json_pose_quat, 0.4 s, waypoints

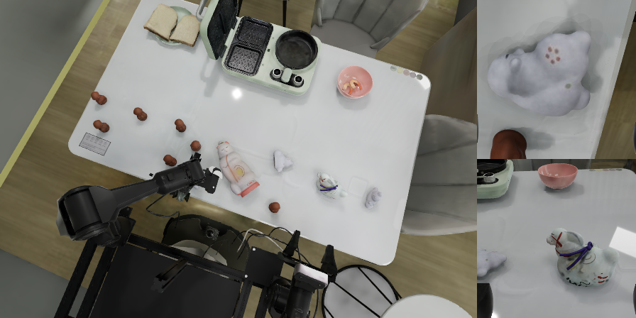R 177 -295 199, 96 -3 -28, -3 -100 1, 78. L 233 129 76, -2 25 -97, -100 -2 1, 83. Camera 177 -74 944, 20 7 -98, 34 -94 0
{"right": {"position": [0.177, -0.295, 0.199], "rotation": [0.013, 0.801, -0.008, 0.598], "gripper": 0.078}, "left": {"position": [0.233, 0.129, 0.076], "rotation": [0.084, -0.709, 0.694, 0.094], "gripper": 0.083}}

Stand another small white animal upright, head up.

{"right": {"rotation": [0.016, 0.801, -0.007, 0.598]}, "left": {"position": [0.246, 0.125, 0.026], "rotation": [0.080, -0.704, 0.702, 0.076], "gripper": 0.084}}
